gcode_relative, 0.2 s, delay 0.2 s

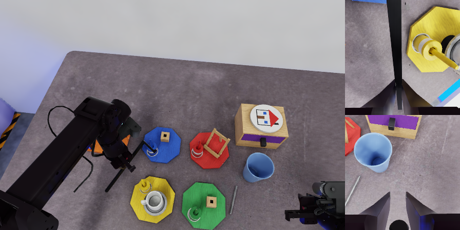R 295 -315 202, 57 7 -82, 14 -99 1, 20. L 346 181 113, -22 -15 -97, -63 -73 25, 7. Camera 152 -4 782, 51 7 -86, 12 -99 -1

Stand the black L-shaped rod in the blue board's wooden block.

T1 G91 G1 X0.0 Y0.0 Z0.0 A0.0 B0.0 C0.0 S21.2
T2 G91 G1 X24.9 Y-27.5 Z20.1 A-9.6 B-6.8 C-4.9 S0.0
